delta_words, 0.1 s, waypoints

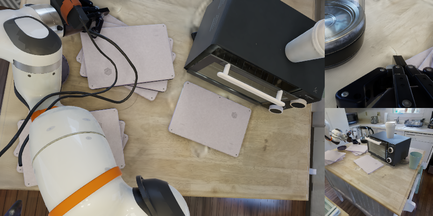R 14 706 339, 73 48 49, 56 0 -83, 2. Camera 735, 26 96 8, 97 -26 0

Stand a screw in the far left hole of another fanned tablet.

R down 5 near 2 tipaway 0 close 2
